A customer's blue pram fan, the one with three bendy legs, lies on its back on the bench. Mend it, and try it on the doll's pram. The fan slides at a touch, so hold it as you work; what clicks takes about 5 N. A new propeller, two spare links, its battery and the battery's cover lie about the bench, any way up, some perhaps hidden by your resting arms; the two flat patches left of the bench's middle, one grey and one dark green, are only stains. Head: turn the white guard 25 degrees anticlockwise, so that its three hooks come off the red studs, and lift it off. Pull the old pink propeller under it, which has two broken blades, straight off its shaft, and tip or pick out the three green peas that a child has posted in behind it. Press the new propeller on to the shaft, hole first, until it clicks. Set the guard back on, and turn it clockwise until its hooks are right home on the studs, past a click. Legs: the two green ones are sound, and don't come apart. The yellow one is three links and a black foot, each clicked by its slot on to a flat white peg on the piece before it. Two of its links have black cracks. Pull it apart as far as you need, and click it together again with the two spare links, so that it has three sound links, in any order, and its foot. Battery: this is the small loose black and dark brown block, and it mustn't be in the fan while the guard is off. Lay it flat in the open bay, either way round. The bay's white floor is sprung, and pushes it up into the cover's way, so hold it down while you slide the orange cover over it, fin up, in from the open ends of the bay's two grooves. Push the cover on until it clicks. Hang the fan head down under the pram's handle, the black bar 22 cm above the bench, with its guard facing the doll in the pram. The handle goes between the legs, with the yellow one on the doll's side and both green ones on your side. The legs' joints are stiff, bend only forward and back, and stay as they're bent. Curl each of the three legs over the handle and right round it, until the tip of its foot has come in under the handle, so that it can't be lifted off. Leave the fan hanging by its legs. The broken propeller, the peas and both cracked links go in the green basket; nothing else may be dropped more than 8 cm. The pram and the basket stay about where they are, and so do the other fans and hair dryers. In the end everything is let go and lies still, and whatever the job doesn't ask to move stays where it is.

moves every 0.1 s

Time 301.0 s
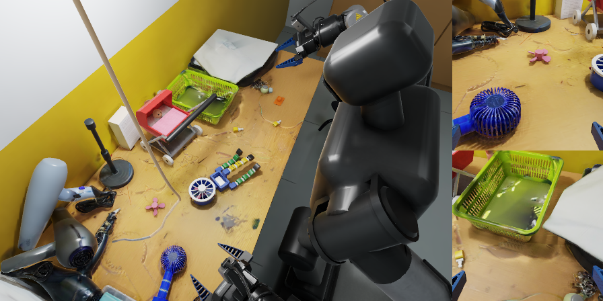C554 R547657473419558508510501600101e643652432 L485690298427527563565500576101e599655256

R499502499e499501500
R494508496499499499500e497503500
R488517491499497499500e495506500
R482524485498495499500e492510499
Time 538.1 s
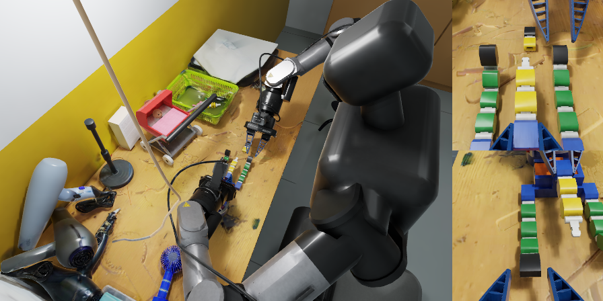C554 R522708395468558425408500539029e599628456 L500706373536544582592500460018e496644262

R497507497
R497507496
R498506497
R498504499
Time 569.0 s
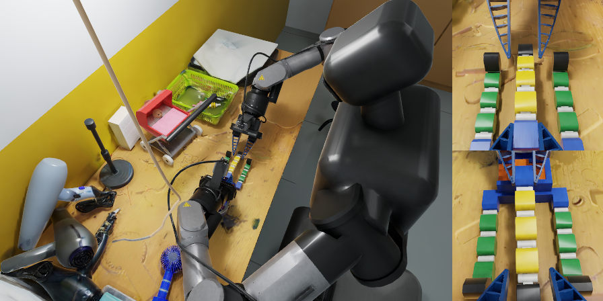C554 R510708395470567432408500540032e591635454 L501706373536544582592499460018e496644262

R501501505
R501502505498500500500
R502502504
R502502504498501501500
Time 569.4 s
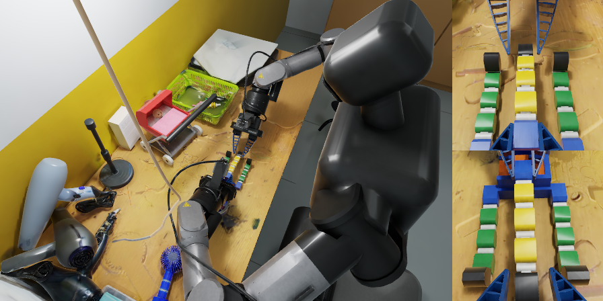C554 R510708396470565430408500540032e592636454 L501706373536544582592499460018e496644262

R501501503
R501502503500501499468
R500501501500500499468
R500500501500499500482
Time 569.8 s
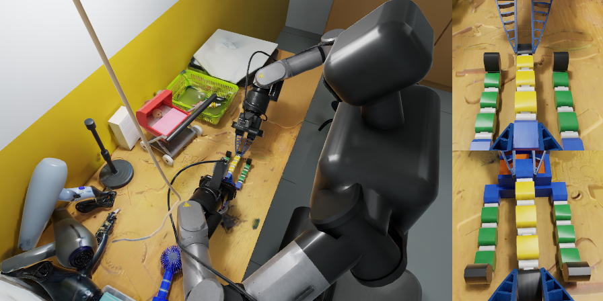C554 R511709397470564430408500540018e592636454 L500706373536544582592499460018e496644262

R499500501500500500483
R499500500500500500483
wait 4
R499500500500500500514
R499500500500500500508
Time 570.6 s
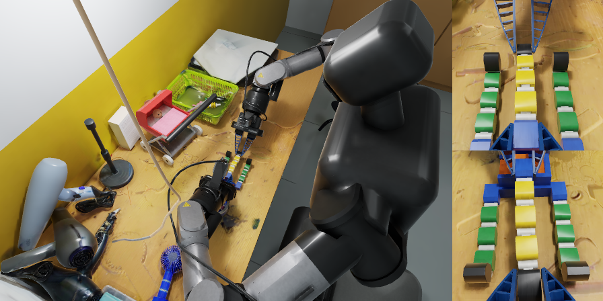C554 R511709397470564430408500540023e592637454 L500706373536544582592499460018e496644262

R500500500500500500505
hold
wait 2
R500502500
R500504501
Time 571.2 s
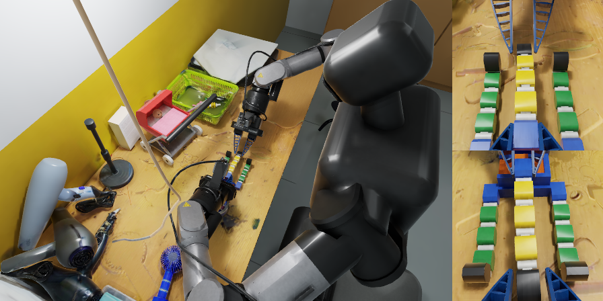C554 R510709397470564430408500540026e592637454 L500706373536544582592499460018e496644262

R501505501
R501503500500501500474
R501501500500501500474
R501501499500500500482
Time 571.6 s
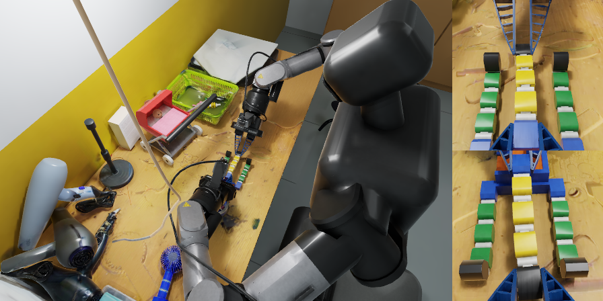C554 R510710398469564430409500540018e592637454 L500706373536544582592499460018e496644262

R502501499500499500483
R502501499500500500483
R501501499
hold
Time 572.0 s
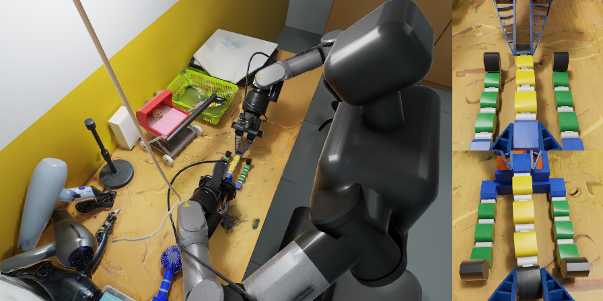C554 R510710398469564430409499540018e593637454 L500706373536544582592499460018e496644262

hold
hold
R500494497496500502490
R499488494492500504490
R498487496491501503490
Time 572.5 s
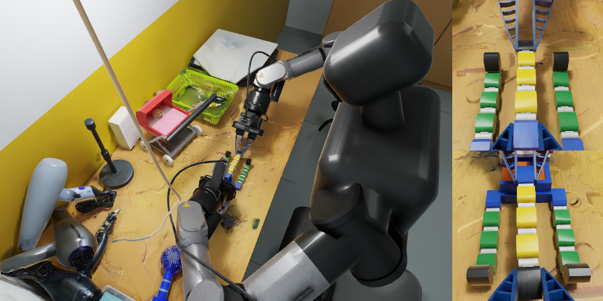C554 R511707397467559426408499540018e594639453 L500706373536544582592500460018e496644262

R498487497490501503490
R497486496490500504490
R497487496490500504490
R497487495490500505490
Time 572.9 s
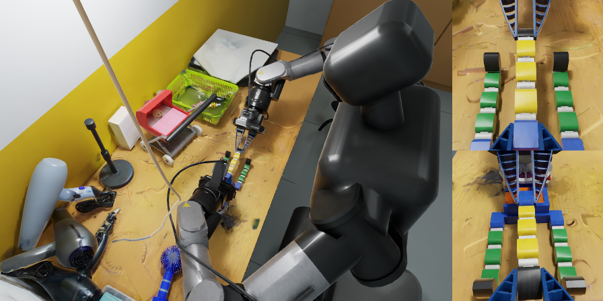C554 R510703396464547419408499540018e596642452 L500706373536544582592500460018e496644262

R497487494490500504490
R497488493490500504490
R497488492490500504490
R497489491490501504490
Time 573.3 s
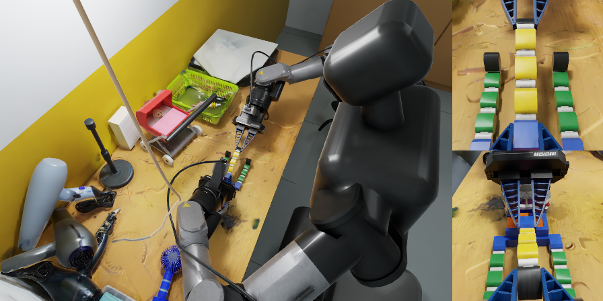C554 R509698394461533414409499541018e597647450 L500706373536544582592500460018e496644262

R497489491490500504490
R497490490490500504490 L502500500
R496491490490500504490 L502500500
R498496494492500503490 L502500501
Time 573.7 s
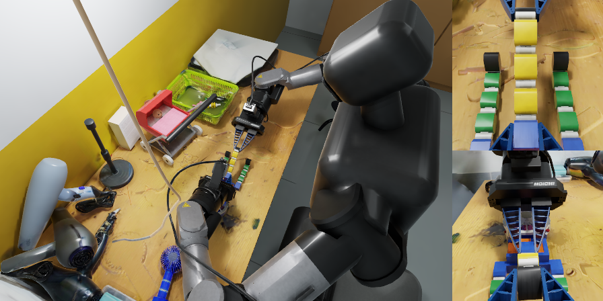C554 R508694391460520411409499541018e596652447 L500706373536545582592500460018e496643262

R500501498494500502490 L502500501
R501504501496500501490 L503500501
R500504502496500501490 L503500501
R500504502496500501490 L502500501
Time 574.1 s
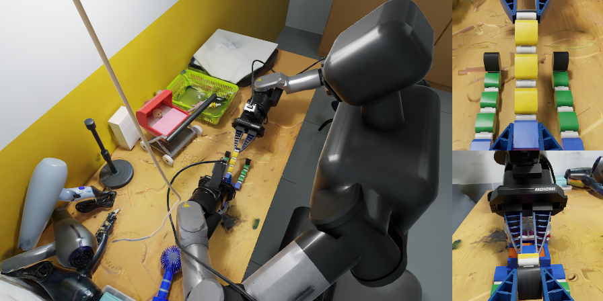C554 R509695392460513409409499541018e595655445 L500706373536545582592500460018e496643262

R500503502 L502500501
L503500501
L503500501
L502500501
L502500501
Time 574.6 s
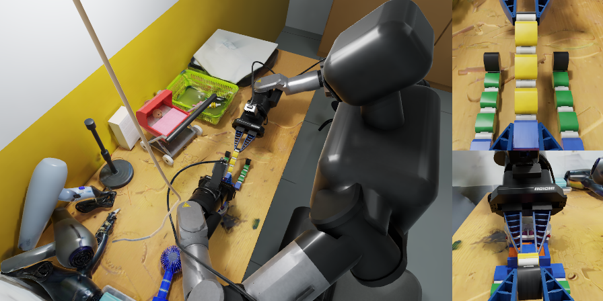C554 R509695392459512409409500541018e594656444 L500706373536545582592500460018e496643262

L503500501
L503500501
L502500501
L502500501
L503500501
R500500500500500500515 L503500501
R500500500500500500515 L502500501
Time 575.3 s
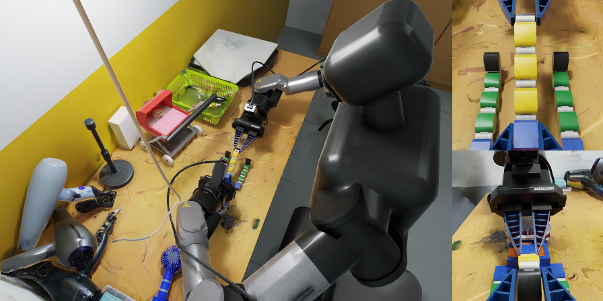C554 R509696392459512409409500541025e594656444 L500706373536545582592500460018e496643262

R500500500500500500511 L502500501
L502500501
L502500500
L502500500
L502500500
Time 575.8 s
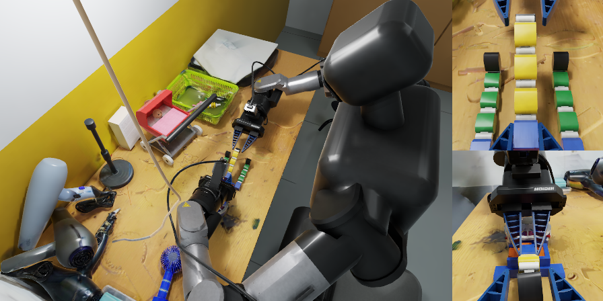C554 R509696392459512409409500541031e595655445 L500706373536544582592500460018e496644262

R505484511500500500540 L502500500
R510468522500500500540 L502500500
R511458524500500501540 L502500500
R511456521500499501537
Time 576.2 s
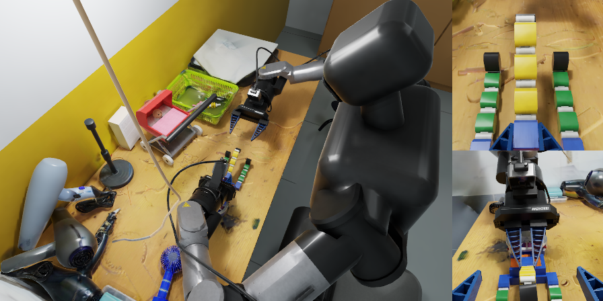C554 R512683400459511409409500541083e599649449 L500706373536544582592500460018e496644262

R507474511501499501525
R502492502501500500510
R501499498
hold
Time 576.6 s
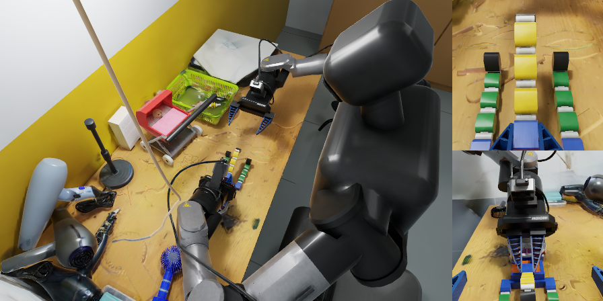C554 R513678402459511410409500541100e601645451 L500706373536544582592500460018e496644262

R501499499
R501499499
R501499498
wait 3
R500498498501499501500e500498501
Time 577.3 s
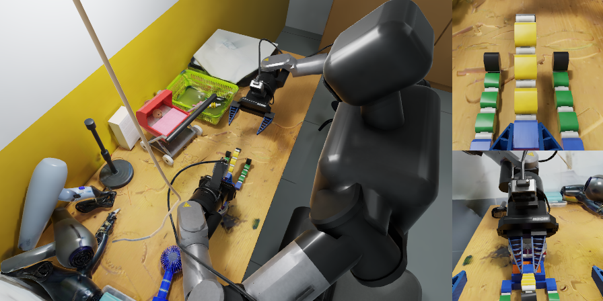C554 R513678402459511409409500541100e601645451 L500706373536544582592500460018e496644262

R499493494504498501500e500494503
R497485488507497502500e501488505
R497477483510496505500e502483507
R499473478512496506500e503478508
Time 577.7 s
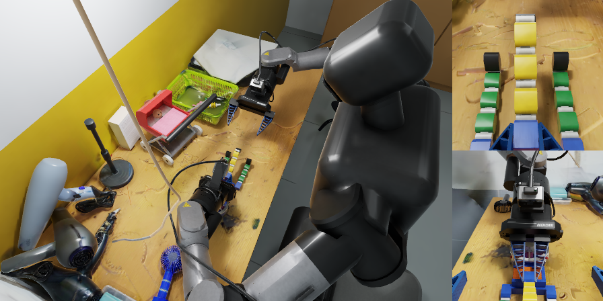C554 R512672396462520410408492537100e602640453 L500706373536544582592500460018e496644262

R501470473514495507500e504475509
R505469469514495508500e504473508
R508468467513495510500e506473507
R513471467513495510500e506474505
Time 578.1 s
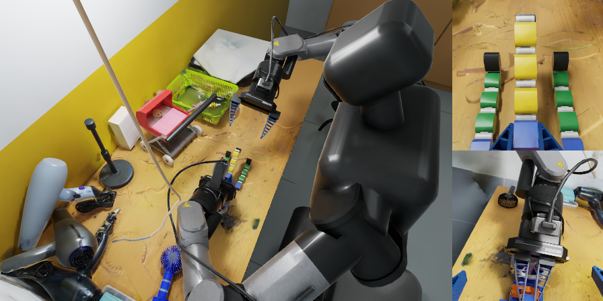C554 R514660384464534413407476529100e605629456 L500706373536544582592500460018e496644262

R515474469511496510500e506476504
R515479472509496509500e505480503
R513485478507496506500e503485502
R509490487504497504500e502490501
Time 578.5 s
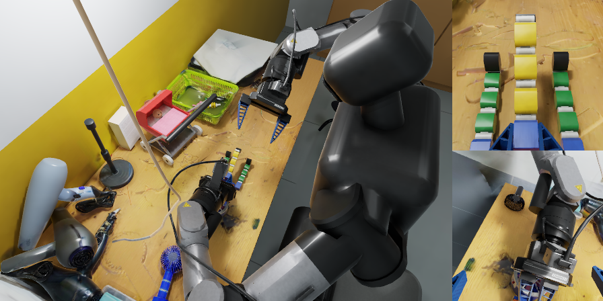C554 R520653374464540415409463521100e606622457 L500706373536544582592500460018e496644262

R503495495e501496500
hold
hold
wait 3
L500485500
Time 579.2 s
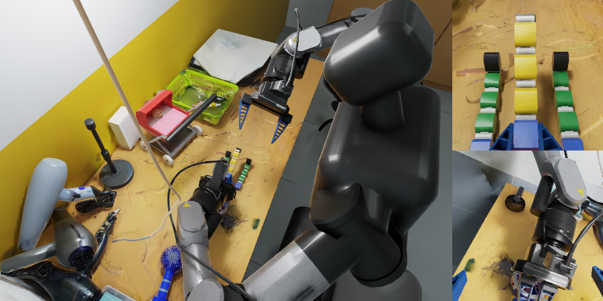C554 R520652373464540416410462520100e607621457 L501705373536544582592499460018e496643262

L500470500
L495475502
L495489503
L496496502
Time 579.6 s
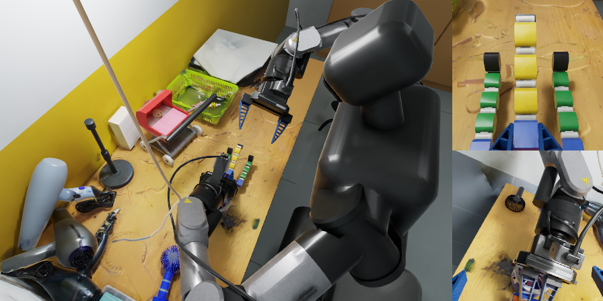C554 R520652373464540416410462520100e607621457 L501699373537545582591498460018e495639260

L496496502
L496496502
L496496502
L495496502
L496497502
L497498501
L498498501
L498498501
L498498501
L498499501
L498499501
L498499501
L498499501
L498499501
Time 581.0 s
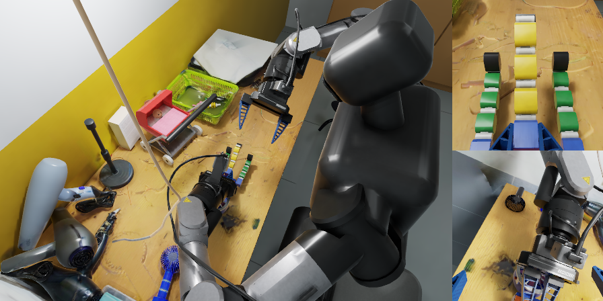C554 R520652373464540416410462520100e607621457 L501699373536544582592499460018e495639260

hold
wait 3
L502499501500499498490e501501499
L507496503500496490490e502504499
L516491506500493480490e504508499
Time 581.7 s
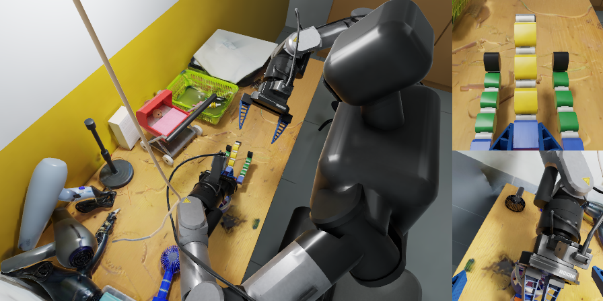C554 R520652373464540416410462520100e607621457 L502697374537541584593490464018e496640260

L523487509499490470490e506512499
L525483511498488462490e508516498
L525479512498487455490e510519498
L522475513498487450490e512521498
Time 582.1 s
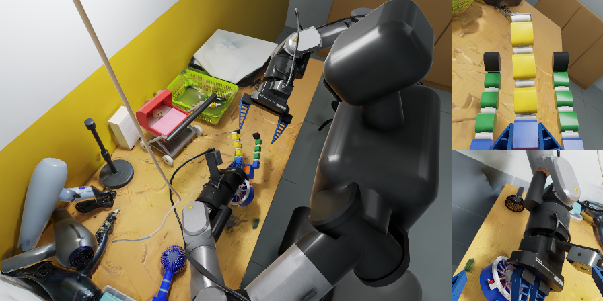C554 R520652373464540416410462520100e607621457 L511688379538520590575436482018e499646260

L517473512497487446490e514522498
L511471511498488443490e516522497
L504472509499490441490e518522497
L497475506499491441490e519521497
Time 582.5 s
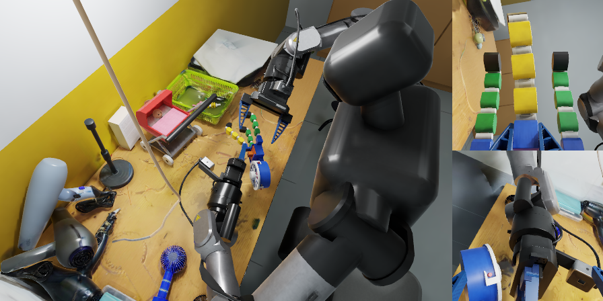C554 R520652373464540416410462520100e607621457 L513677384527494596501400493018e506655259

L492478503500493443490e519519496
L489483501502494446490e519517497
L486487499503495450490e519516497
L486492498503497457490e517513497
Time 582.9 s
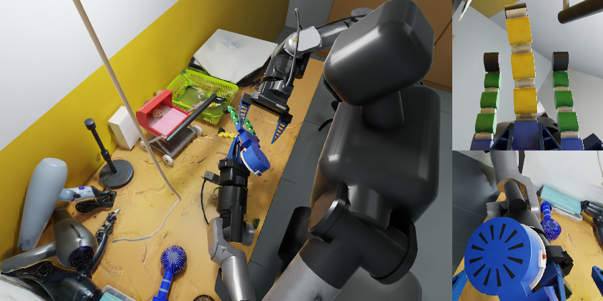C554 R520652373464540416410462520100e607621457 L507670385506478597431428488018e513662257

L487495497504497466490e514510498
L491497497503498475490e511507498
L497498498502500484490e507504499
L500498499502500494490e503502500
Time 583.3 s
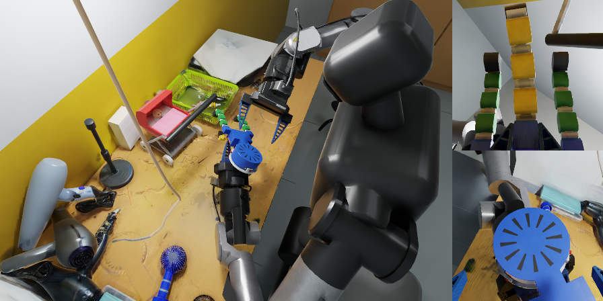C554 R520652373464540416410462520100e607621457 L503670384496475597413453485018e517665257

L502498499
L502499499
L502500500
L502500500
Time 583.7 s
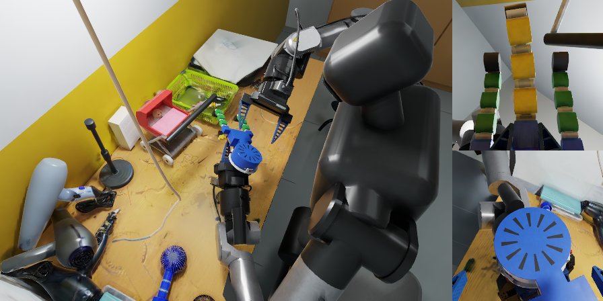C554 R520652373464540416410462520100e606621457 L503669384496474597413454484018e517665257

L503499500
L503499499
L502499499
L502499499
L502499500
L503499500
L502499499
L502499499
L503499500
L503499500
L503499500
L502499499
L502499499
L502499499
L502499500
L502499500
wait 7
R498503495
R495505490
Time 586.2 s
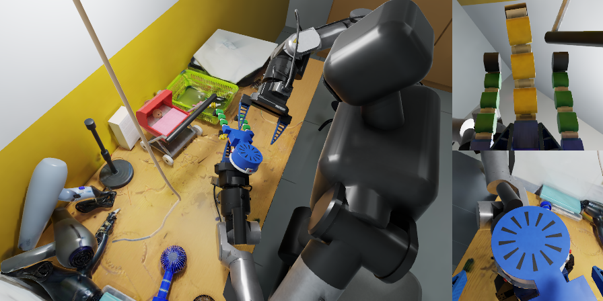C554 R519653372464541416410462520100e605622457 L503669384496474596413454484018e517665257

R495505488
R495504488
R495504489
R496504490
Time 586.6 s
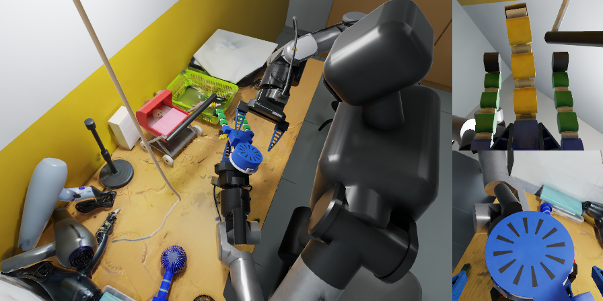C554 R517655367464540416410462520100e601624457 L503669384496474596413454484018e517665257

R496503491
R496503492500501499500
R497503493
R498502494
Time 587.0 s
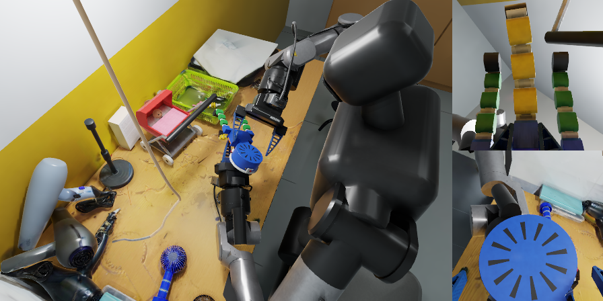C554 R515656365464541416410463521100e598625457 L503669384496474596412454484018e517665257

R498502494
R498502495
R498502495
R498502495
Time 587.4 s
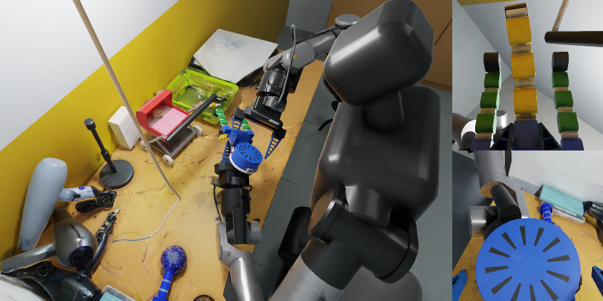C554 R515657363464541416410463521100e596626457 L503669384496474596412454484018e517665257

R499502496
R499502496
R499502495
R498502495
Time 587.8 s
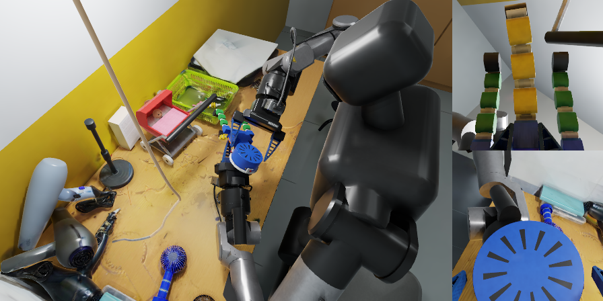C554 R514658361464541416410463521100e595626456 L503669384496474596412454484018e517665257

R498502496
R498502497
R498502497
R498502497
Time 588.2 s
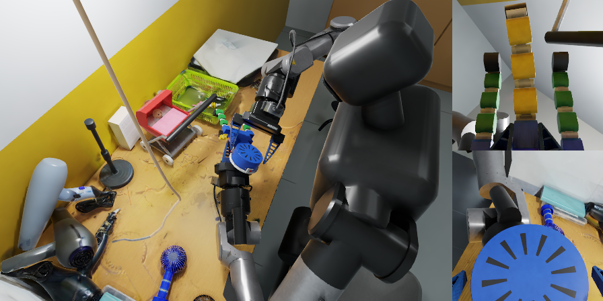C554 R513658359464541416410463521100e593627456 L503669384496474596412454484018e517665257

R498502497
R499501498500500500460
R499500500500500500460
R499500501500500500460
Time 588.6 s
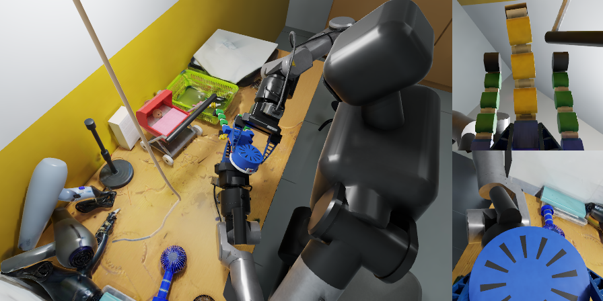C554 R513659358464541416410463520084e592627456 L503669384496474596412454484018e517665257

R499501500500500500460
R499501500500500500460
R499500501500500500460
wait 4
L500500500499500500518
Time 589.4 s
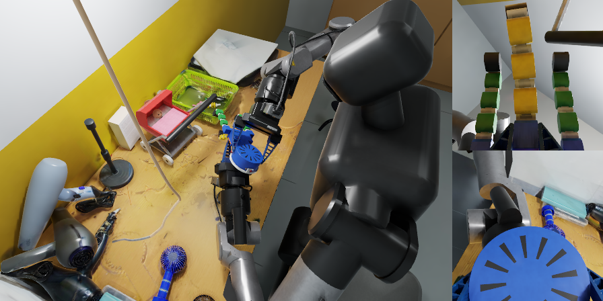C554 R513659358465541416409463520084e592627456 L503669384496474596412454484019e517665257

L500500500499500500518
L499501499500500500514
L498503499
L498504500
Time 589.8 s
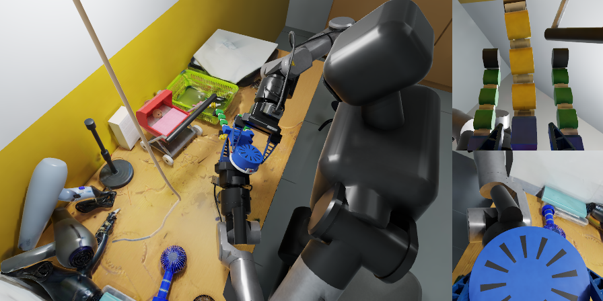C554 R513659359465541416409463520084e592627456 L503668384497473596412455484035e517665257

L499504500
L499504500
L499504500
L499504500
L500503499
L500503499
L500503499
L499504499
L499504499
L499504500
L499504500
L499504499
L499504499
L499504500
L499504500
L499504499
L499504499
L499504500
L499504500
L499504499
L499504499
L499504500
L499504500
L499504499
L499504499
L499504500
L499504500
L496512491e501498497
L492526474e501495492
L491531470499500500500e501494491
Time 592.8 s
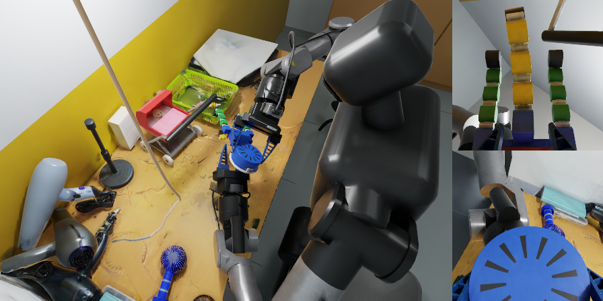C554 R513659359464541416409463520084e592627456 L502673378497472596412455484035e517664255

L495520484e500497496
L499508496
L500504499
L499504499
L499504499
L499504499
L499504499
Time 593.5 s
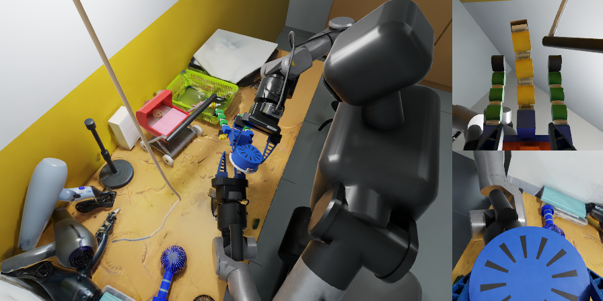C554 R513659359464541416409463520084e592627456 L501676376497472596412455484035e517663255

L499504499
L499503499
hold
hold
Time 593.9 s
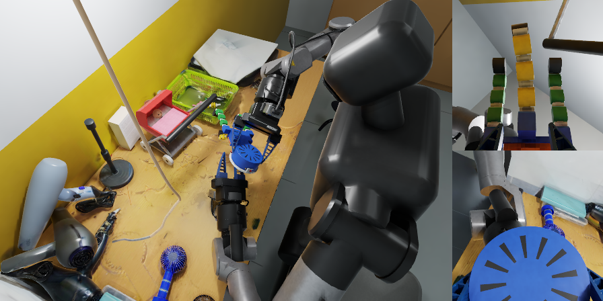C554 R513659359464541416409463520084e592627456 L501676375497473596412455484035e517663254

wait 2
L497500497499499501500e501499498
L487502490497496505500e501494492
L473503480495492511500e501488485
L460504468492488517500e502481479
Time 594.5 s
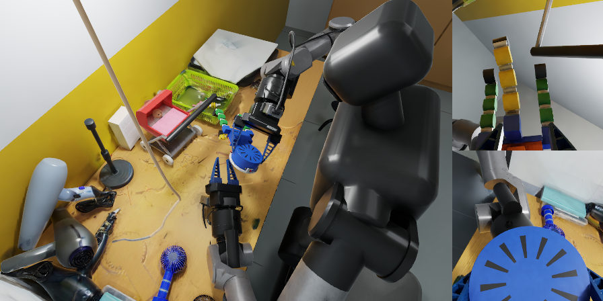C554 R513659359464541416409463520084e592627456 L493678369492478597420443480035e518659250

L451503458488486522500e503473473
L446499450485486526500e503465470
L445492444482486531500e503458470
L446486442479488535500e503450472
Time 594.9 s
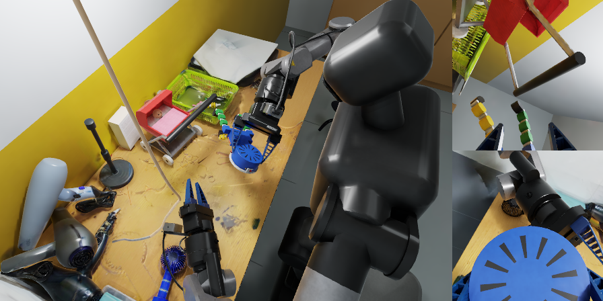C554 R513659359464541416409463520084e592627456 L471677348478495597456411485035e519643238

L449477444477491537500e502445477
L453469450474494540500e501439482
L461463462473499541500e498435491
L469460476472504541500e495434500
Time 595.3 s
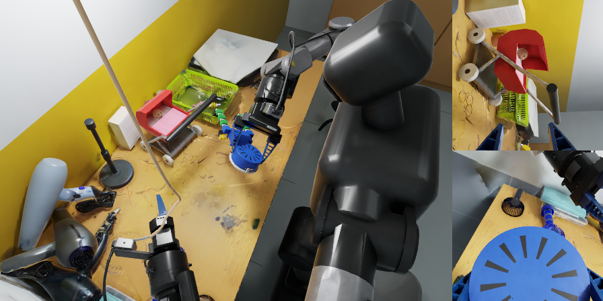C554 R513659359464541416409463520084e592627456 L452663329469516594515404521035e518618233

L477459492472508541500e492435509
L488462509473513539500e489438518
L497469525475518536500e486443527
L505476536476521534500e487455530
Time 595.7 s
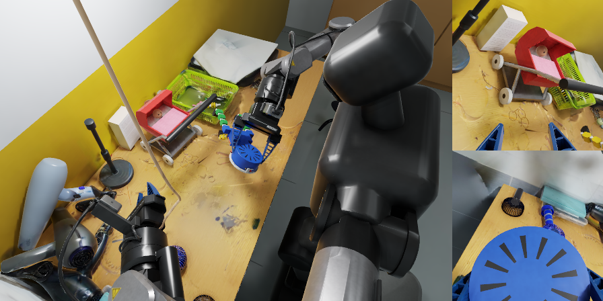C554 R513659359464541416409463520084e592627456 L448652332473534590564436543035e514597238

L512479551477525536500e481451542
L521482566477531539500e475439559
L530487576477536541500e471428575
L537494582478539540500e470419588
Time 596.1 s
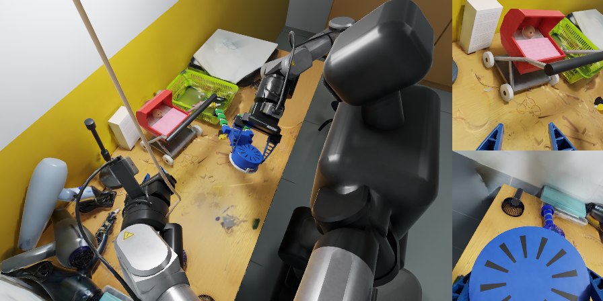C554 R513659359464541416409463520084e592627456 L453650345484543589586462534035e510598242

L543500581480539538500e472413596
L545504574482537535500e478409599
L542506560484533530500e487410595
L531504541487524524500e497416583
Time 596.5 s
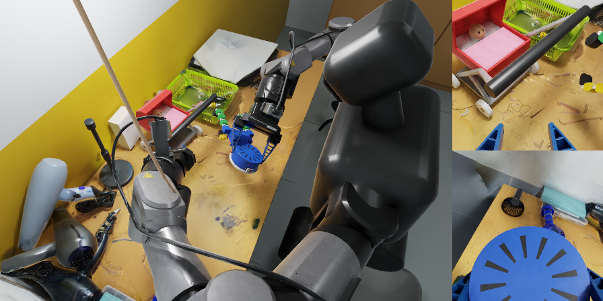C554 R513659359464541416409463520084e592627456 L466652365500553585600492505035e501593254

L515500521492513515500e506428564
L504498506498503504500e511445546
Le511452539
Le511453539
